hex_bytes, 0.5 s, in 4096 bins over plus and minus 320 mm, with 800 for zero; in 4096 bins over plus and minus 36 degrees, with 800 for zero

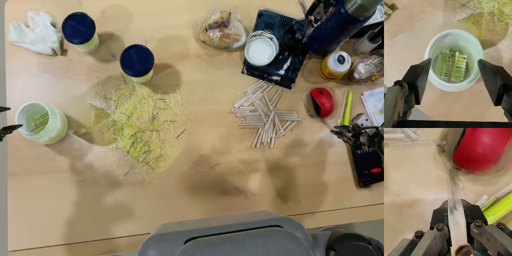R 451 1032 169, -37 87 33, 67 0 74, 17. L -466 845 170, 42 84 34, 63 0 -77, 56. Camera 1046, 0 99 17, 100 0 0

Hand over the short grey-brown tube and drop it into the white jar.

800802811800800800E768008008008008008005D3
